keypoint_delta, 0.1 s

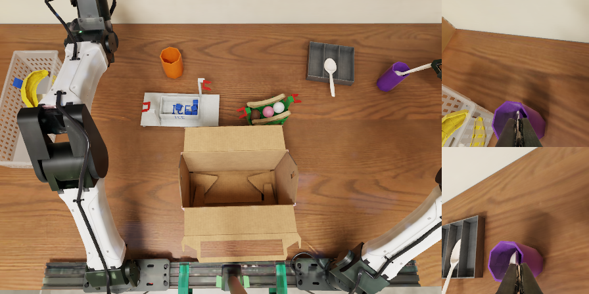R 564 641 450, -20 62 76, 86 48 -16, 3. L -358 631 532, -59 57 58, 81 42 41, 4. Camera 788, 1 94 33, 100 -1 0

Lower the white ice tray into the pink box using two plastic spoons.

R495451474510479517503473521 L515462471487467517495472518
